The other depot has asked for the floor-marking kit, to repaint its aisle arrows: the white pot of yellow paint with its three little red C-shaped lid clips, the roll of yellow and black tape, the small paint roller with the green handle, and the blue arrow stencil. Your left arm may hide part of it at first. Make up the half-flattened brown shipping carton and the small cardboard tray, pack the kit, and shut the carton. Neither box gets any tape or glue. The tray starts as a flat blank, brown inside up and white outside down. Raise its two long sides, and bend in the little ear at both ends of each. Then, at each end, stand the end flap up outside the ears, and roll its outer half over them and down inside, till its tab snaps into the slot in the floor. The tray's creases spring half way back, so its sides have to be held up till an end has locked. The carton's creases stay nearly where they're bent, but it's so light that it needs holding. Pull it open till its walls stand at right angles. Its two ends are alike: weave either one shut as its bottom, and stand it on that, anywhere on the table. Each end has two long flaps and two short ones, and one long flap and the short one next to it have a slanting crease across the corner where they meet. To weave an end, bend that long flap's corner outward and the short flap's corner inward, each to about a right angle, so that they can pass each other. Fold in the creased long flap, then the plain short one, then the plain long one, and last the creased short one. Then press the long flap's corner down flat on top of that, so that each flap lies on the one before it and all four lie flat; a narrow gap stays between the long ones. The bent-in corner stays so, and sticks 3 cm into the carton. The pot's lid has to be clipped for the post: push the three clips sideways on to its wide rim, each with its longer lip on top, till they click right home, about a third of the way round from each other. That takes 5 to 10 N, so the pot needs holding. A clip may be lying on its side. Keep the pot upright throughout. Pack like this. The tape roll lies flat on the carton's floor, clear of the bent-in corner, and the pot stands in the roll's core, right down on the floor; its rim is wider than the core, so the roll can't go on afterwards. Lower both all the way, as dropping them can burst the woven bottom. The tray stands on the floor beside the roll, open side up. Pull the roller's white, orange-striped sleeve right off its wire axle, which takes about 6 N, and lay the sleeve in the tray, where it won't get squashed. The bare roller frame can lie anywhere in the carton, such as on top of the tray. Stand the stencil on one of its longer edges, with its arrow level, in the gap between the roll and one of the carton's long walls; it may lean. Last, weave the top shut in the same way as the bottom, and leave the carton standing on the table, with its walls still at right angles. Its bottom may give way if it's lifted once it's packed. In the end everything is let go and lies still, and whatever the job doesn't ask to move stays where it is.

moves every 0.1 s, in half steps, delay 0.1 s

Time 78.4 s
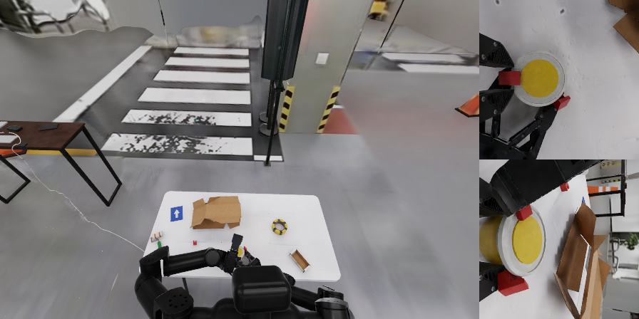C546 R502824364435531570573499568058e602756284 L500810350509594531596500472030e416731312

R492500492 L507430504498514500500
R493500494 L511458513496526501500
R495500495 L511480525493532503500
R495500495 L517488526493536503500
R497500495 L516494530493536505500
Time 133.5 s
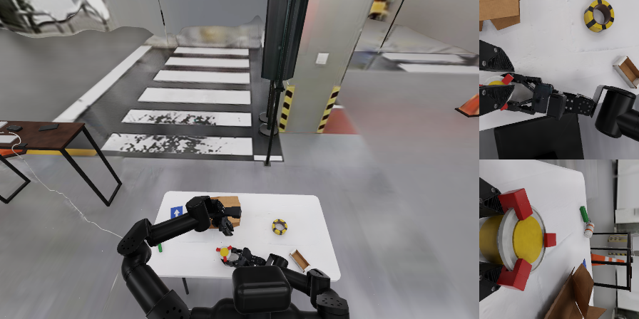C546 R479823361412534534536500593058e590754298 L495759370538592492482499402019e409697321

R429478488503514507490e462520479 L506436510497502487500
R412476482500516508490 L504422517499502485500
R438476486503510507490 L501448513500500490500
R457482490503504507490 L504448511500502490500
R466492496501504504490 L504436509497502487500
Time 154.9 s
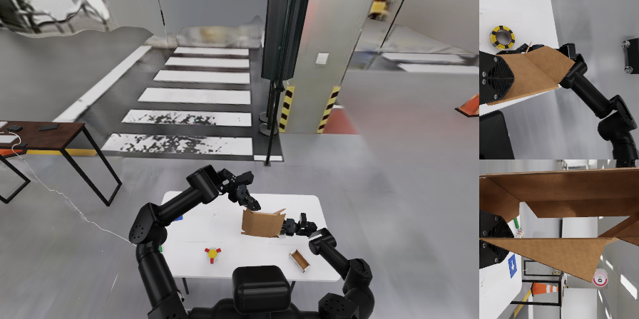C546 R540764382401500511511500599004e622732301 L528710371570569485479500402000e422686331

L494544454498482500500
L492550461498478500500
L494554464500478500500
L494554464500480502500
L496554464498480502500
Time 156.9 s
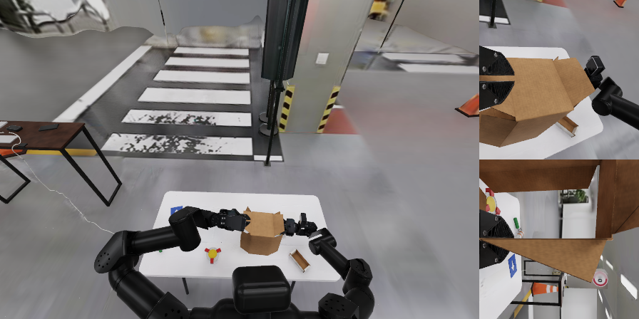C546 R540764382401500511511500599004e622732301 L515717365565567536485557420011e400691311

L484510509533512510505
L484512509533512510500
L484514509533512510505
L484514509533510510500
L483512511533510510505
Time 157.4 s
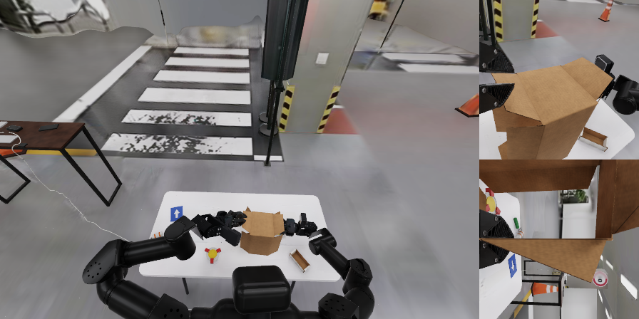C546 R540764382401500511511500599004e622732301 L511718369564558550473578444017e394692302

L484512509533512510500
L484512509529510509505
L486514507525508508500
L490510506521508507500
L488510506519508506500
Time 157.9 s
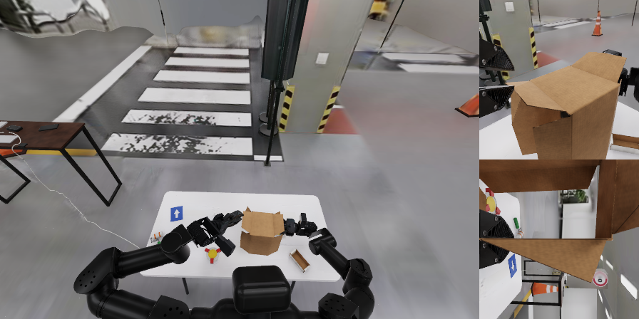C546 R540764382401500511511500599004e622732301 L507719371565549558462587469022e391694294

L488506508521506505500
L488508509521506505500
L493508503511504505500
L496508501
hold
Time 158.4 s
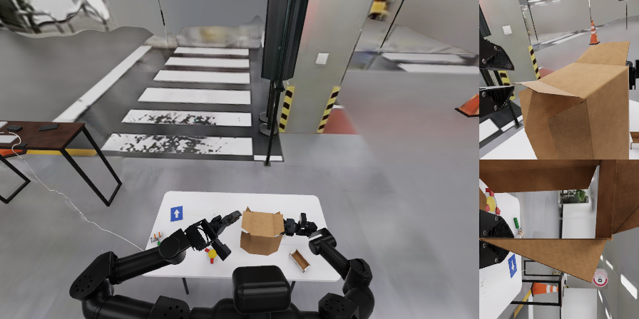C546 R540764382401500511511500599004e622732301 L505720373566543562458589483022e389695290

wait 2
L512516509494498490500
L522528519490496479500
L529534525489498483500
L529530527492498490500
L532522530
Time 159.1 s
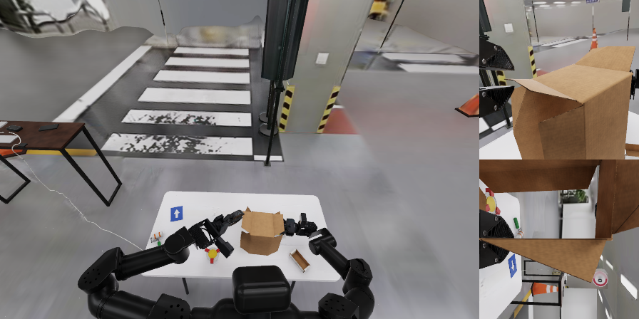C546 R540764382401500511511500599004e622732301 L510725377569539561469592477022e392697295

L535522528
L523512518500500500484
L507506506500500500484
L500502502500500500488
hold
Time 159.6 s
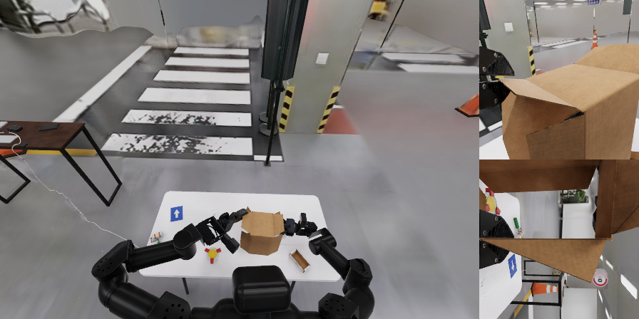C546 R540764382401500511511500599004e622732301 L514728381569539561469592477005e395700302

hold
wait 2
L500502498490494491500
L498504498478488481500
L501504496474486478500
L501502496476486478500
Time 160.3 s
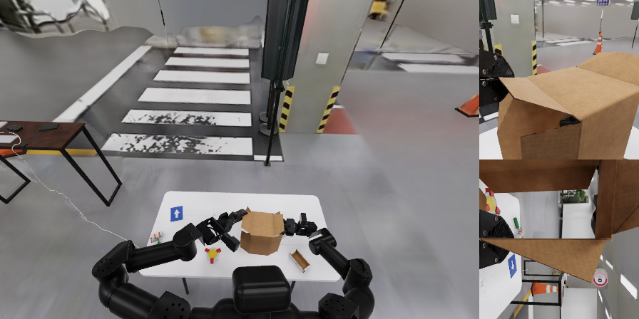C546 R540764382401500511511500599004e622732301 L514729381569539561481591463004e395701302

L501502496476486478500
L501502496475486476500
L501502496475486476500
L501504496474486478500
L501502496474486478500
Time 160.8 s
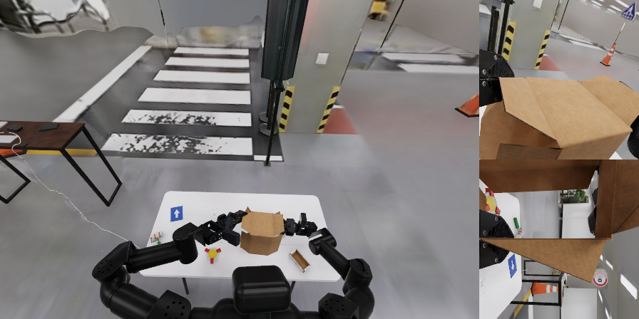C546 R540764382401500511511500599004e622732301 L514730380569539561506581442004e395703302

L503502495474486478500e504520499
L503502495476486478500e504522499
L503502495475486476500
L503502495475486476500
L501502496474486478500
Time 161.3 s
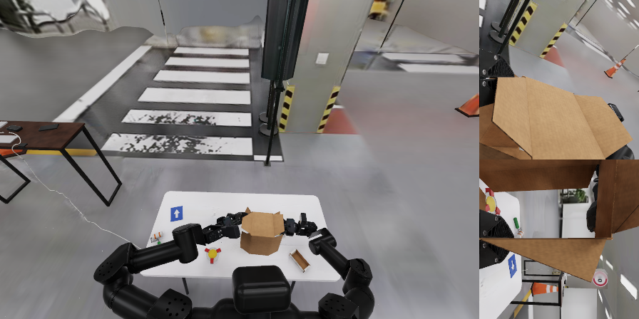C546 R540764382401500511511500599004e622732301 L514731379569538561530562427004e396706302

L503502497474486478500
L503502497474486478500
L503502497474486478500
L503500497474486478500
L503500497474486478500
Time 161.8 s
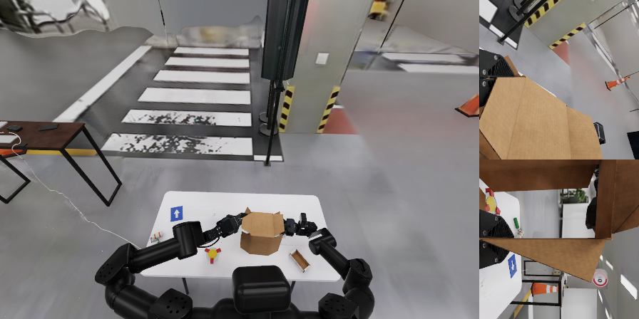C546 R540764382401500511511500599004e622732301 L515732378569539561550535421004e397709302

L503500497475486476500
L503500497475486476500
L503502495474486478500
L503500497487492487512
L502500498497498495512
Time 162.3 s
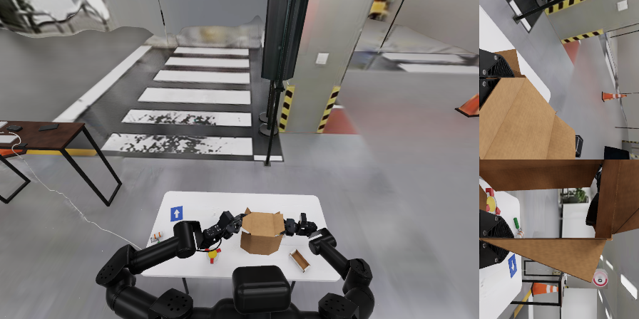C546 R540764382401500511511500599004e622732301 L516732377569538561563509423006e397710301

L500498500500500500510
hold
hold
hold
hold
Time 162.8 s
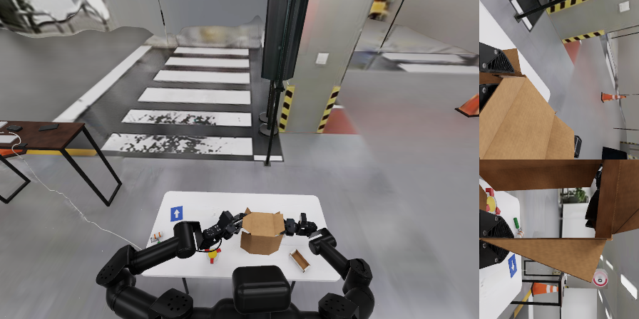C546 R540764382401500511511500599004e622732301 L516732377569538561563509423015e396709299

hold
L479488483
L457478465
L463484473
L458494484500502500500
L442494487498506498500
L452504512498514498500
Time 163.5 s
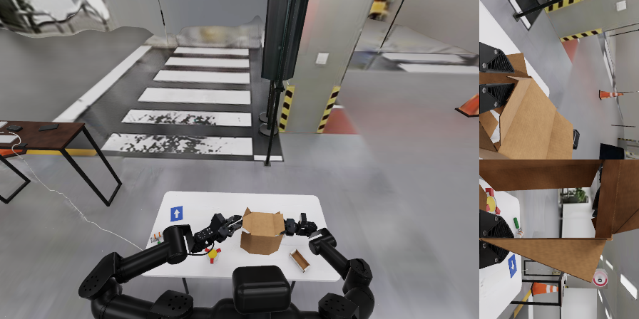C546 R540764382401500511511500599004e622732301 L505728371571537559561508421015e391703291

L481516530497524493500
L496522542496530491494
L502526546496532491494
L505524548498532489493e530564548
L505524550498532489500e537568552
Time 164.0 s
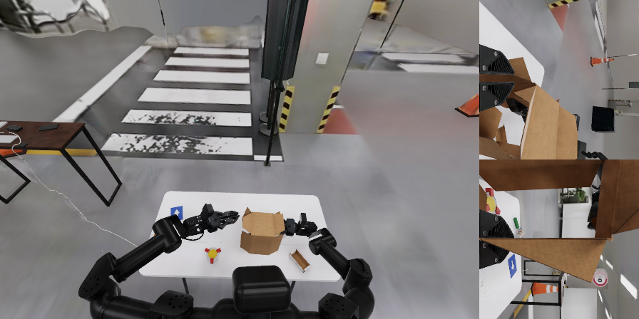C546 R540764382401500511511500599004e622732301 L505731380588532536536504407009e393707293

L503522550496532489500
L505520550496532489500
L511518543498526491494
L517520535497522493494
L529516517499514496500
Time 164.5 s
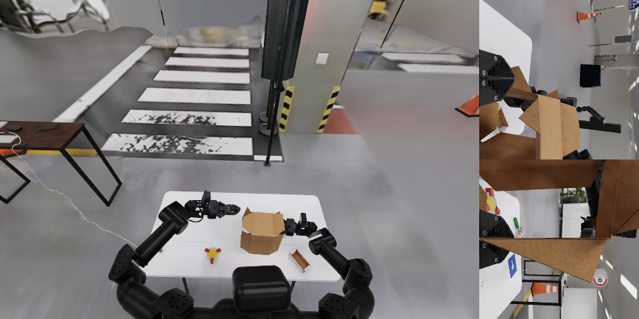C546 R540764382401500511511500599004e622732301 L507736389596525510510500400000e404719307

L537516509498508498500
L543512500
L543512500
L535510516
L530508531
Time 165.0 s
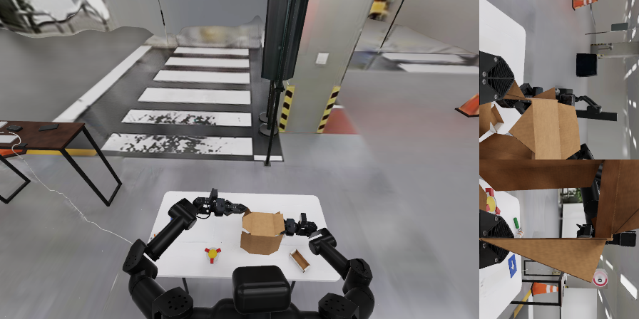C546 R540764382401500511511500599004e622732301 L517738392597523506506500400000e412723313

L530510530
L535514516
L494526507e511518498
L454534506e493516484
L453528508
